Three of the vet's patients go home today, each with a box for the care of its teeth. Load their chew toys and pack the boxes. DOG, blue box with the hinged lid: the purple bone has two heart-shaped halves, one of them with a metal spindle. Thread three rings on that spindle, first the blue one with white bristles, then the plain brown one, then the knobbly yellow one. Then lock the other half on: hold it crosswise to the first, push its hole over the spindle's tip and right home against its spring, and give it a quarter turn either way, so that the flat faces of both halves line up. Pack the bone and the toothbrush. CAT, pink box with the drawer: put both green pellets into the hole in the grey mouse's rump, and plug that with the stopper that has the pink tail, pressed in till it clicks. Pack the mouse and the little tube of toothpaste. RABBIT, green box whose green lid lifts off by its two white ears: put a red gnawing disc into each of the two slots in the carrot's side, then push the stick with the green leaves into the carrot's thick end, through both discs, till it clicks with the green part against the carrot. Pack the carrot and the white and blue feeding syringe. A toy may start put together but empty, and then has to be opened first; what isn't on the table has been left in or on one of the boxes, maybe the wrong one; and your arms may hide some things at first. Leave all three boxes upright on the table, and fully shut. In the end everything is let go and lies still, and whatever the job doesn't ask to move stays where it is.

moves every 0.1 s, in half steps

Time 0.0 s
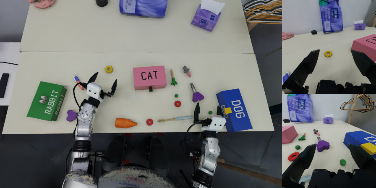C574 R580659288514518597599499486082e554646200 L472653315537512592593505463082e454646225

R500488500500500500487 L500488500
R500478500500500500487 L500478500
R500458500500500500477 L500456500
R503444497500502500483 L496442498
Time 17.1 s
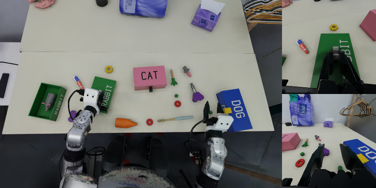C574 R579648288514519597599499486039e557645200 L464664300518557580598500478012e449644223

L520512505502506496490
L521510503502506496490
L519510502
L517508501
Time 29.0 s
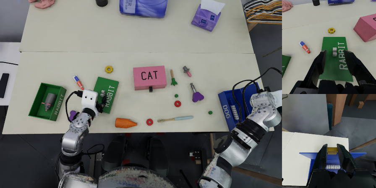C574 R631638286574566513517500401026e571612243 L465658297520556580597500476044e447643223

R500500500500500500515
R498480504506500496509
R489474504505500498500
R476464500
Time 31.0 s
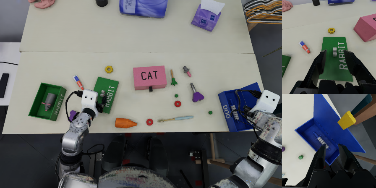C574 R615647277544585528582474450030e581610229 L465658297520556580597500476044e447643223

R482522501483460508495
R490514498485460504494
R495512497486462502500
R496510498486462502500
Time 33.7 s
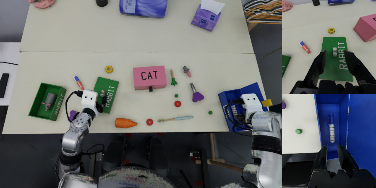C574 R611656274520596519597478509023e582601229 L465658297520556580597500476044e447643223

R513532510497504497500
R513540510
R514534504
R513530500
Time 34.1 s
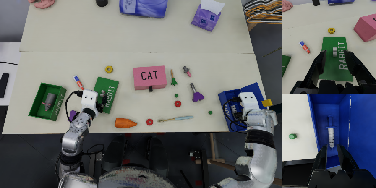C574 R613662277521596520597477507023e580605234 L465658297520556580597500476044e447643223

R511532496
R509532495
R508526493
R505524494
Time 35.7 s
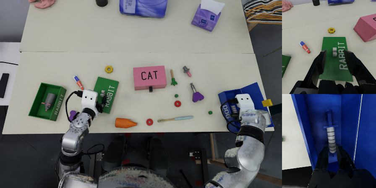C574 R615669277522596519597476508017e576610238 L465658297520556580597500476044e447643223

R499504497498500499484
R499502497
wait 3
R495486497 L495488502500504500500
R493470497 L489476504500510500500
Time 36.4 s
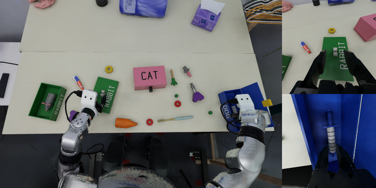C574 R615669277523596517597475507017e576609238 L465657297520556580597500475044e447643223

R482444496 L479452508500522500500
R478424499 L473434510501530498500
R464420506505492503490 L471432511501532498500
R452430509505486503490 L474436508500530496500
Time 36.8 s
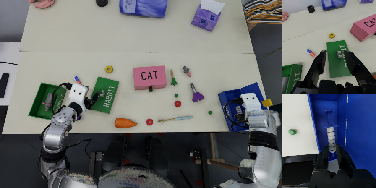C574 R612657274523596516596475509017e581602231 L459647298534557575591502458044e436634228

R431458512503474503490 L481446509501522494500
R417478521505464503490 L483454508501516494500
R435488523505470503490 L490470507503510495500
R435492521505470503490 L490478507502506496500
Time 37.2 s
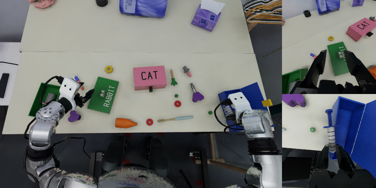C574 R601655275519596518594476526017e583600227 L457641299542557571586501448044e431627229

R430492523508466502490 L493480506502504496500
R435492521508470502490 L491484505
R434490520508468502490 L493484506
R428488522508464502490 L495488506
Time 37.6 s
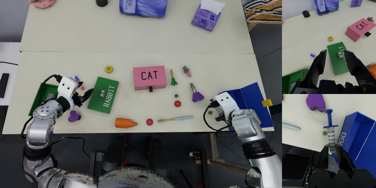C574 R590656276515596522587477543017e583600227 L457640299544557569585500447044e430626230

R438490520506470501490 L495488506
R435490521506470501490 L496488505
R426492521506464501490 L496490505
R437490522508468502490 L497492503
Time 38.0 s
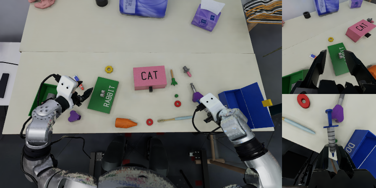C574 R578657277510597523578478559017e582601228 L456639300544556570585500447044e430626230

R435492521508468502490 L497496503
R427490524508464502490
R436488524509468500490
R437488522507468499490
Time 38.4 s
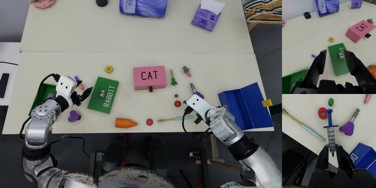C574 R567658278504597525566478572017e581602231 L456638300544556570585500447044e430626230

R428492522507464499490
R438490520506470501490
R439492518506468501490
R429492520508464502490
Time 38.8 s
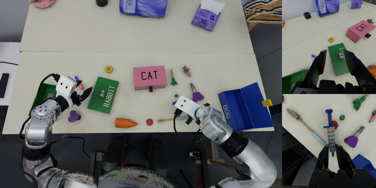C574 R556659280499597525551479584017e579603235 L456638300544556570585500447044e430626230

R435490521508468502490
R435490521506468501490
R428490522506464501490
R437490522508468502490
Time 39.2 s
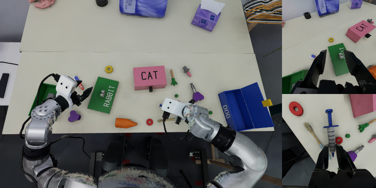C574 R545660281494597524532479592017e575603241 L456638300544556570585500447044e430626230

R438492520508470502490
R427492519508464502490
R434488520508468502490
R438490520506470501490
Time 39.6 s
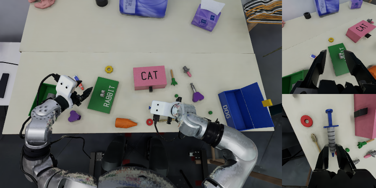C574 R534661282489597523515479597017e570604246 L456638300544556570585500447044e430626230

R429490520505466503490
R435490521505470503490
R435490521505468503490
R426490521507464503490
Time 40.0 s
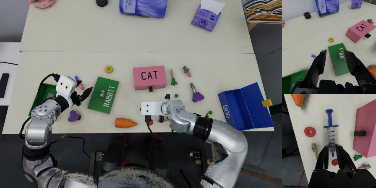C574 R523662283485597520496479598017e564604251 L456638300544556570585500447044e430626230

R434488518507468503490
R434490518505468503490
R425490520505464503490
R434488520507470503490
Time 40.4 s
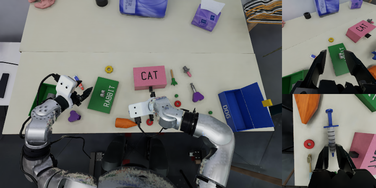C574 R511663284480597516476479595017e556604255 L456638300544556570585500447044e430626230

R437488522507470503490
R427488519505466503490
R433488517505468503490
R445492519505474503490
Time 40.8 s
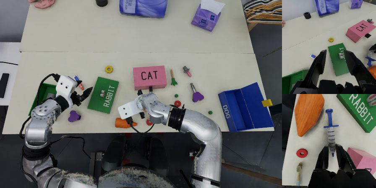C574 R501664286478597513460479589017e548605257 L456638300544556570585500447044e430626230

R450494517505476504490
R445494514505474504490
R462490516505482503490
R476496513505490503490
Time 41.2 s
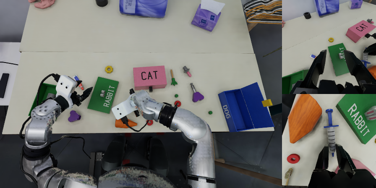C574 R495666287476596510450479584017e542606258 L456638300544556570585500447044e430626230

R484502510505494503490
R485506509503494503490
R486506507503496503490
R486504507503496503490
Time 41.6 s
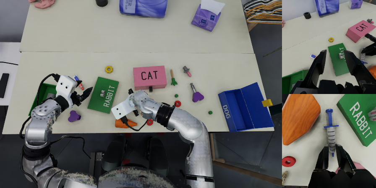C574 R494669287476597510448478583017e540608258 L456638300544556570585500447044e430626230

R487502505503496503490
R487502505503496503490
R489504506
R489500504
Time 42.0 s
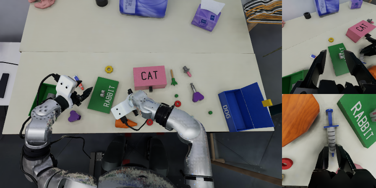C574 R493670288476596511447478582017e539609258 L456638300544556570585500447044e430626230

R492500503
R493500501
R493500501
R493500501
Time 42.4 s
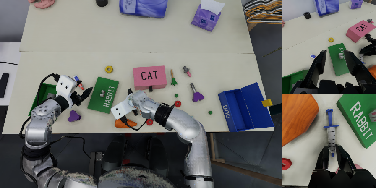C574 R493670288475596511447477582017e539609258 L456638300544556570585500447044e430626230

R494500499
R494500499
R494500499
R494500499
R494500499
R494500499
R494500499
R494500499
R494500499501500503515
R494500499500500504515
R495488497499500502512
